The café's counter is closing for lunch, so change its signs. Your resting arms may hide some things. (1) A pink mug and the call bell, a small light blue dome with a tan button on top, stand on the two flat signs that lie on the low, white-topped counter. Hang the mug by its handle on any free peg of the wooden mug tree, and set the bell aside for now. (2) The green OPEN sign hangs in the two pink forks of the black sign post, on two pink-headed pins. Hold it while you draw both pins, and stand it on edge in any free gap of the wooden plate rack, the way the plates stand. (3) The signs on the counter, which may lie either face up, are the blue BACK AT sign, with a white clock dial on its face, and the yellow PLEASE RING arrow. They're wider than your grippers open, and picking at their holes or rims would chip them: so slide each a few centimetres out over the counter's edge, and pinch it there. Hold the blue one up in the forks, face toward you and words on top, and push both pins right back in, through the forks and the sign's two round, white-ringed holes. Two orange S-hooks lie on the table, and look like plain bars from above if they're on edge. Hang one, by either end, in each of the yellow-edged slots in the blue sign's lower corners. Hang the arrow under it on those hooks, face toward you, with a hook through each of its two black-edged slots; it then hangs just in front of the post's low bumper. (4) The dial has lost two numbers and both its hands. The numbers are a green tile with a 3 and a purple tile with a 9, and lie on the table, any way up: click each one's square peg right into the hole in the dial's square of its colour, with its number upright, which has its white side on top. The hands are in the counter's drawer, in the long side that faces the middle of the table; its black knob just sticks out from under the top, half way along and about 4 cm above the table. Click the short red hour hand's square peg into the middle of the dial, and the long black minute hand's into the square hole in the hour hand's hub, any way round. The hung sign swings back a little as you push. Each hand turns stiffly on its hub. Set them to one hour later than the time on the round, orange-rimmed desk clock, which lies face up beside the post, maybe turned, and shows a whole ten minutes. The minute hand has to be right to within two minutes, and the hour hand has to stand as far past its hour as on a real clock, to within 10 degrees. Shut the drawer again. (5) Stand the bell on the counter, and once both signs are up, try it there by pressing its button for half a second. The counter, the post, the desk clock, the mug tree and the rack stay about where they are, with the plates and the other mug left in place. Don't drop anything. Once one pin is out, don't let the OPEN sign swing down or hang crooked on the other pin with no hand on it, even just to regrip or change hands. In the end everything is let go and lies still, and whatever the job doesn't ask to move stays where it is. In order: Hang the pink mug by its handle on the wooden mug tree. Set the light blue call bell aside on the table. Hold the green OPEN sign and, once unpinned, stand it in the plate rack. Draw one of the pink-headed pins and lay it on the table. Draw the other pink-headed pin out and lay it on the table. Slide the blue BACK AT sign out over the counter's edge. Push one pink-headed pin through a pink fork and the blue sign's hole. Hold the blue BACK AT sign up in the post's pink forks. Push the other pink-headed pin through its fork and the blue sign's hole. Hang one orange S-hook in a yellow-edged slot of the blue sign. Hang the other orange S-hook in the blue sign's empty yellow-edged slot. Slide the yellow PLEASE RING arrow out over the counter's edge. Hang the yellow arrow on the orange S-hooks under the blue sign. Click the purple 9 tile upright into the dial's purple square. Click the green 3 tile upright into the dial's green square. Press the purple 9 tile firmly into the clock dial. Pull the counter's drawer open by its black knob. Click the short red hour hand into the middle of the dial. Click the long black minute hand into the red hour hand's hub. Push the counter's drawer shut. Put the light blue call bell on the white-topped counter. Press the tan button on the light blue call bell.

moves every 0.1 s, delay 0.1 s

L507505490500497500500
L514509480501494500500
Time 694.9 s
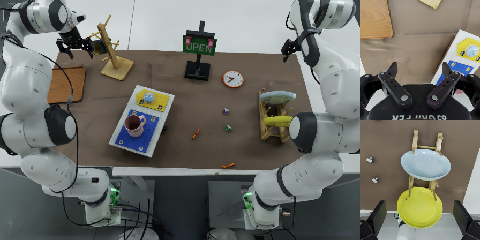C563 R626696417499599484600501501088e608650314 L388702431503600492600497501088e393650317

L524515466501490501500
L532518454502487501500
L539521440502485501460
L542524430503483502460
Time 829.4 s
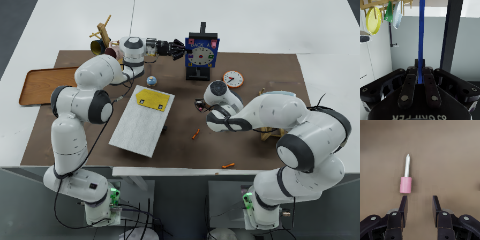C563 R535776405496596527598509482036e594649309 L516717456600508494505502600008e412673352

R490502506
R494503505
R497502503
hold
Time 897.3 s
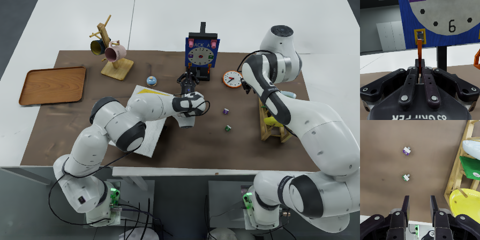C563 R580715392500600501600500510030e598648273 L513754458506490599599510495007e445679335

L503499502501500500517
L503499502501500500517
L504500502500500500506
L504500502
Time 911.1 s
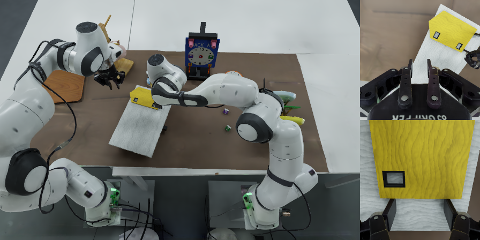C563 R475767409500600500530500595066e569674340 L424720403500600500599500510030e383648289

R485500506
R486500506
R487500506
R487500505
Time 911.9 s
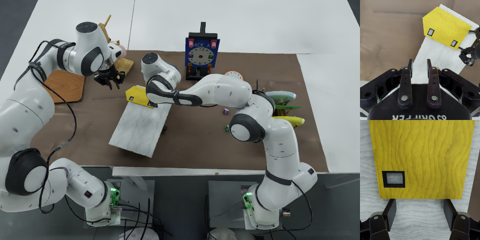C563 R469767411500600500530500595066e565680342 L424720403500600500599500510030e383648289

R497500502
R498500501
R498500501
hold
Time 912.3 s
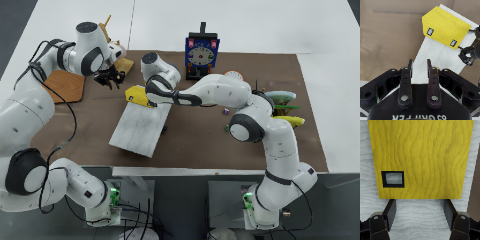C563 R468767412500600500531499595066e564680342 L424720403500600500599500510030e383648289

hold
hold
hold
R502487499 L499504500495501497500
R504474498 L498509502490501494500
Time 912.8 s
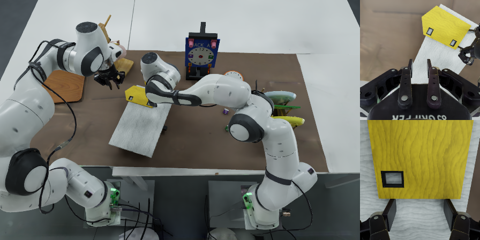C563 R468767412500600501531499595066e564680342 L424720402500600499599500510030e383648289

R513467496500503500500 L498512504485502491500
R522463492499506500500 L500514508482503489500
R540463486499512500500 L502518514479504485500
R555464480498517500500 L504520519476505482500
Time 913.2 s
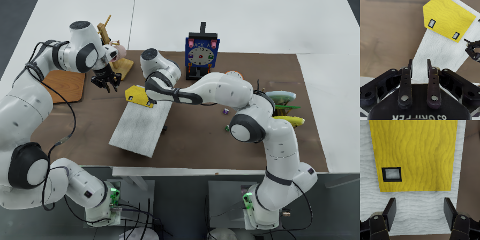C563 R469761413500600502534498594066e566678341 L420723400508599486599493509030e384648294

R571465474498521500500 L502526523474505476500
R580465471498524500500 L500530526473505472500
R584466469499526500500 L498534530475503466500
R586468468500527500500 L495536532478500463500
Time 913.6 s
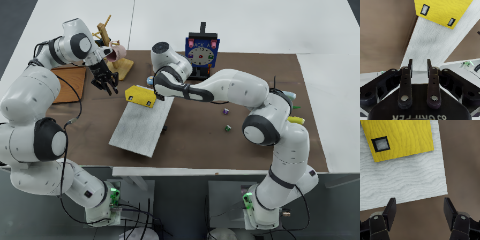C563 R484750410500600501553499585066e575667334 L420730400531586460595470510030e391649310

R586469468500528501500 L493538534485496461500
R586471469500528501500 L492539533489493460500
R585471470501528501500 L492538531496489460500
R584471471501529501500 L492536529501486460500
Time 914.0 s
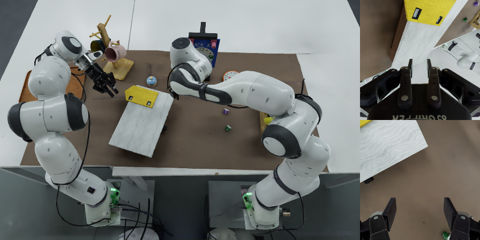C563 R505740405501600500573499568066e586655319 L418740406563559449576438522030e397656333

R583471470501529502500 L492534528507482463500
R583471468500529502500 L493533525510479465500
R583471467500528502500 L494533521514477468500
R581472467500528502500 L494531518516475471500
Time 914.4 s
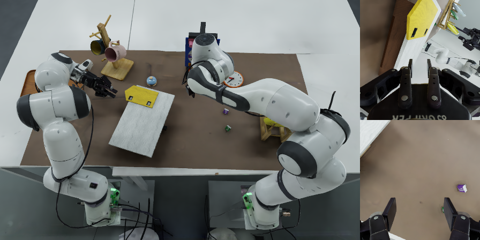C563 R528730400502600501591498542066e594648301 L415750413590529467539412528030e393665346

R572475469500526502500 L494530517518475476500
R564479470500523502500 L494529517519474480500
R554484473500520503500 L494528518519474484500
R547487475500518503500 L494528517518475488500
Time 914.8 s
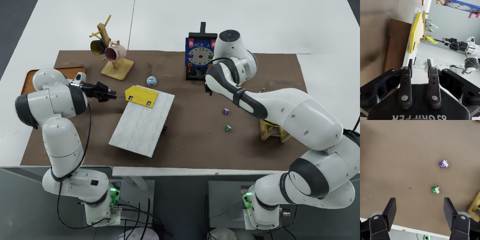C563 R547722395503600501598497521066e599647288 L413757416599510492511402518030e389667349

R532493478499513503500 L495526516517477491500
R520498481499508503500 L495525515516478494500
R511501484499505503500 L507520516512483497500
R507503486499503503500 L518516516508488498500
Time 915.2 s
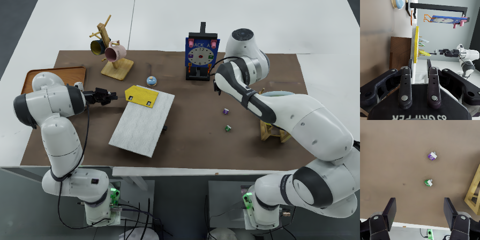C563 R553719393504600501599496512066e600647283 L413761418600502510501400505030e388668350

R507503486499503504500 L517512514504492500500
R506503487499502504500 L511509511502494500500
R507501488500502503500 L503507509502495501500
R506500491 L498506508502495501500
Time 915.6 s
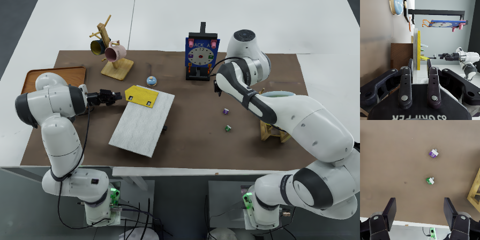C563 R553720391502600500600499510066e600647281 L418763420599499514499400501030e388669350

R504499495 L497506508501495501500
L497506508501495501500
R499500502 L498505506501496501500
R498501505 L499504503501497500500
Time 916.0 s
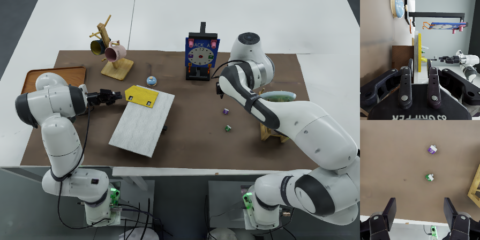C563 R555719388501600500600499508066e601647277 L418764421599500517500400500030e389669350

R498501505 L500502501
R498501504
R498501503
R498501503
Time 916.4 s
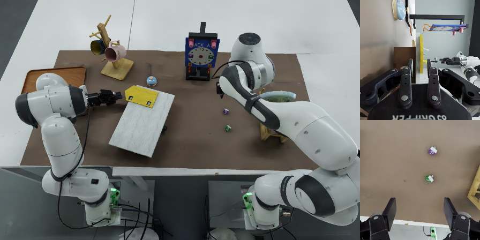C563 R555719389500600501600500509066e601647277 L418765422598500519500400500030e389669350

R498501503
R498501502
R498501502
R498501502
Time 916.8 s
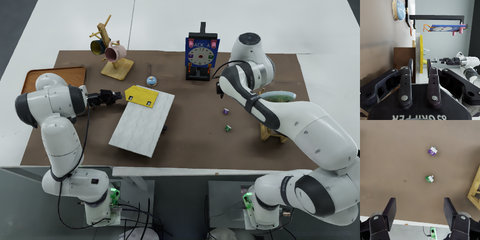C563 R555720389500600501600500509066e601647277 L417764422598500519500400500030e388669350

R498501502
R498500502
R498499502
R498498501
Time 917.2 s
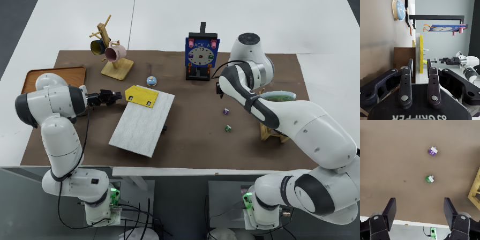C563 R555720389500600501600500510066e601647278 L418764422598500519500400500030e388669350

R499498500
hold
hold
hold
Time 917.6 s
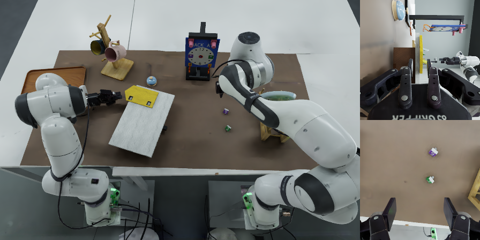C563 R555720390500600501600500510066e601647278 L418764422598500519500400500030e388669350

hold
L509501503
L517501504
L519502505
L520502505
L519502504
L516501503
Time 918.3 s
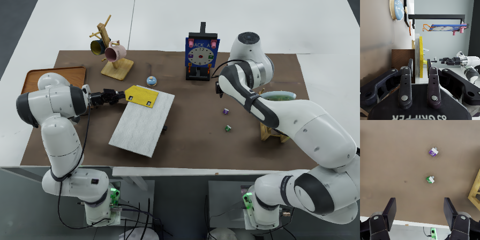C563 R555720389500600501600500510066e601647278 L423764423598499518499400499030e390669350

L512501502
L510501501
L510501501
L511501501
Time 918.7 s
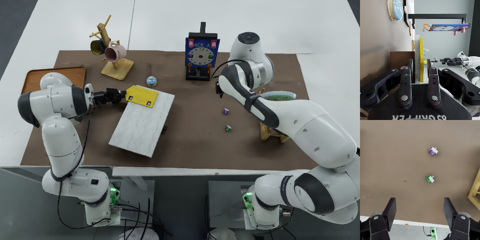C563 R555720389500600500600500510066e601647278 L426764424598499518499400499030e391668350

L512501501
L512501500
L509501499
L506501499
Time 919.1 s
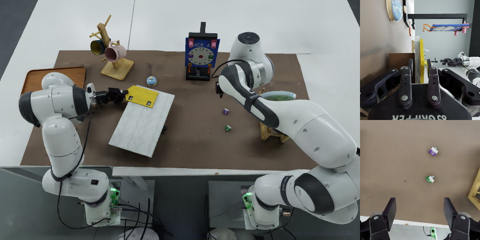C563 R555720389500600500600500510066e601647278 L429765425598499517499400498030e392668350

L504500499
L503500499
L503500498
L503501498
L503501498
L502500499
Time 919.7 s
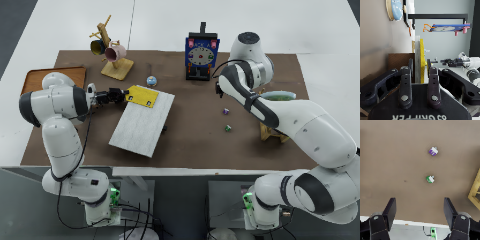C563 R555720389500600500600500510066e601647278 L429765424598499518500400499030e392668350

hold
hold
L498500501
L498500501
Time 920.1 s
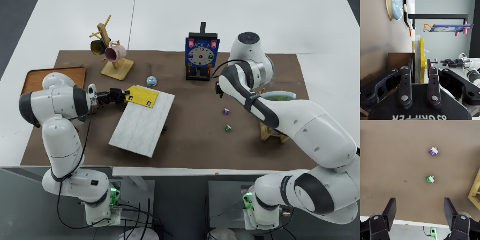C563 R555720389500600500600500510066e601647278 L430765424598500519500400500030e392667349

hold
hold
hold
hold
L500500500500500500470
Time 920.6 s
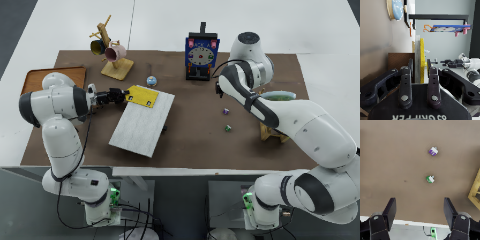C563 R555720389500600500600500510066e601647278 L430765424598500519500400500030e392667349

L500500500500500500470
L500500500500500500472
L500501500500500500488
L500504499500501501492
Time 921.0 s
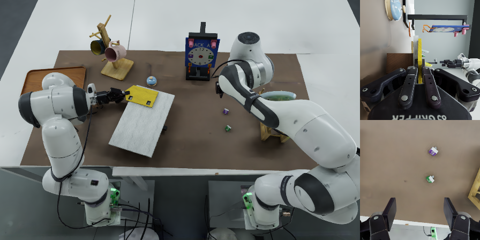C563 R555720389500600500600500510066e601647278 L429764424598499519499400500008e392667349

L500504499500501501492
L500504499500501501492
L500504499
L500504499
L500504499
L500503499
L500492499
L500480499
L503471500497501501492
L506462501495502501492
L514461502489504502492
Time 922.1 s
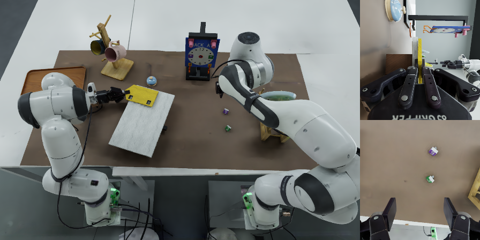C563 R555720389500600500600500510066e601647278 L430761426598501519501400502008e393665346

L522464503483505502492
L529469503479506503492
L533473502476506504492
L536476502475506505492
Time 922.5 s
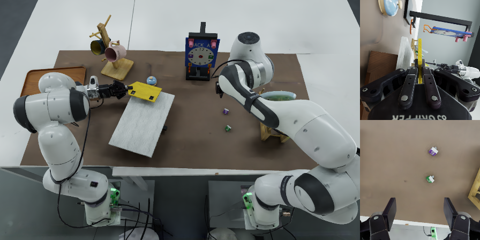C563 R555720389500600501600500510066e601647278 L438755427599509514505403522008e395661341

L537477503475505505492
L538478502475504506492
L538480501474503506492
L542482500473502507492
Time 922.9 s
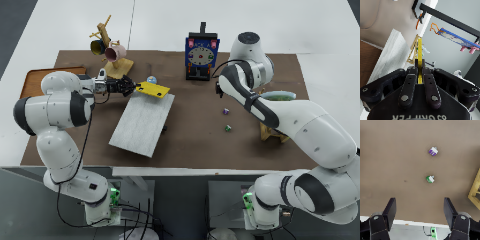C563 R555720389500600501600500510066e601647278 L448752428598518508512411544008e398658337

L546483500472501507492
L552486500470500508492
L557488501468499509492
L561493504467497510492
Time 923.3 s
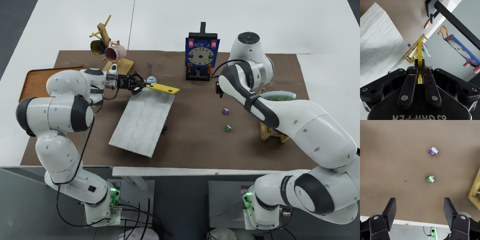C563 R555720389500600501600500509066e601647278 L463751428596528502519429568008e402657333

L563497507467495510492
L565505513468493510492
L565513518468492509492
L564524526470491508492
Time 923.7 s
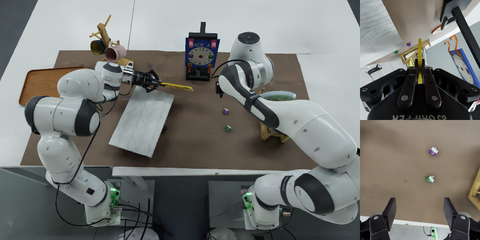C563 R555720389500600501600500509066e601647278 L485752429592540497519462591008e410659334

L562531533472491508492
L555533537476491506492
L550531539479492505492
L537523540484494502492
